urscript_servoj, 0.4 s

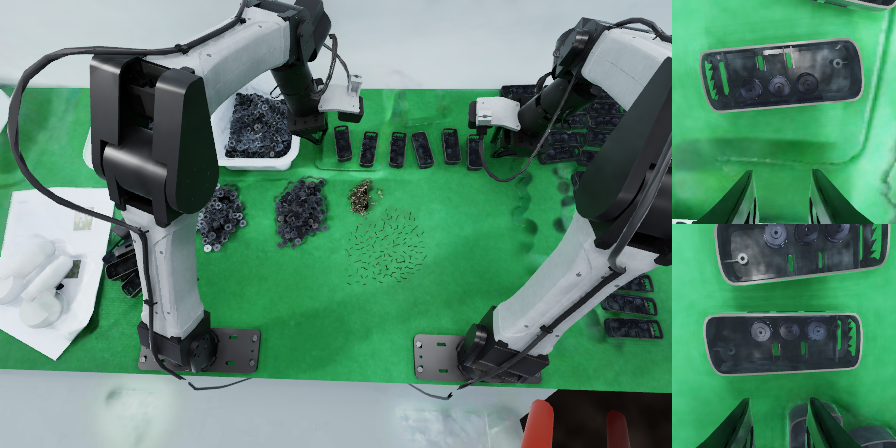R joints -16 116 86 -58 -13 -101, 383 -301 44, 10 21 -97, 99 -9 8, 27. L joints -21 127 104 -63 9 65, 407 47 49, 2 -18 -98, -100 -7 -1, 28. Camera 6 -18 604, 35 4 -93, 3 -100 -3
servoj([-0.2807, 2.0278, 1.5091, -1.0180, -0.2282, -1.7673]) # right
rq_move(184) # right
servoj([-0.3638, 2.2092, 1.8189, -1.1015, 0.1619, 1.1305]) # left
rq_move(182) # left

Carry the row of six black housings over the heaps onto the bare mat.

servoj([-0.2700, 2.0406, 1.5262, -1.0216, -0.2217, -1.7770]) # right
rq_move(187) # right
servoj([-0.3761, 2.2240, 1.8141, -1.0944, 0.1722, 1.1315]) # left
rq_move(186) # left
